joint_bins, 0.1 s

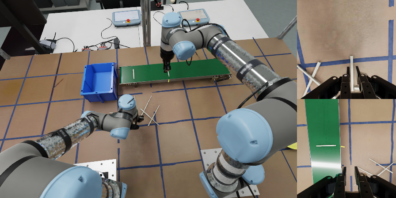R joints 105 -73 83 -101 -91 107, 564 -87 242, 0 0 -100, -100 1 0, 22. L joints -108 -95 -137 -37 91 -194, 326 132 36, 0 0 -100, 7 100 0, 17. Camera 9 54 946, 46 -3 -89, -10 -100 -2

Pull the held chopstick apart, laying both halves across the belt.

128 128 128 128 128 128 63 128 127 128 129 128 128 51
